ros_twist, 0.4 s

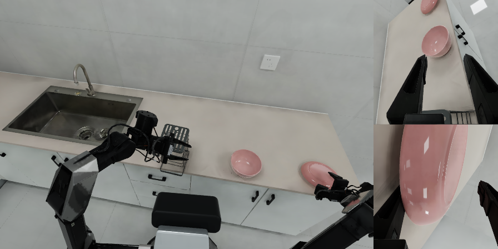R 373 -648 45, 86 -3 -52, 52 -3 86, 71. L 296 11 307, 4 -94 -35, -79 19 -59, 40. Camera -94 -4 876, 68 3 -74, 7 -100 2

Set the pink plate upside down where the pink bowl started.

right_twist: {linear: {x: -0.048, y: 0.004, z: -0.005}, angular: {x: 0.01, y: 0.25, z: 0.01}}
right_gripper: {position: 0.080}
left_twist: {linear: {x: 0.000, y: 0.000, z: 0.000}, angular: {x: 0.00, y: 0.00, z: 0.00}}
left_gripper: {position: 0.040}
